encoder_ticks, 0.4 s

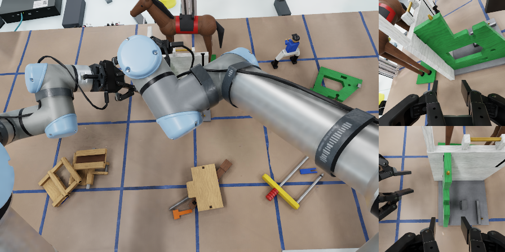R joints 122 -63 89 -134 -101 30, 565 80 168, 34 0 -94, 1 -100 0, 43. L joints -78 -118 -113 -20 39 106, 653 173 113, 36 -71 -60, -86 -1 -51, 39. Camera 175 -20 791, 40 4 -91, -2 -100 -5
3442,1326,3062,527,895,2395,43,1165,700,758,1825,2492,3255,39

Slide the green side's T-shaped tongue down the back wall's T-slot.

3442,1304,3044,564,894,2395,44,1165,700,758,1825,2492,3255,39
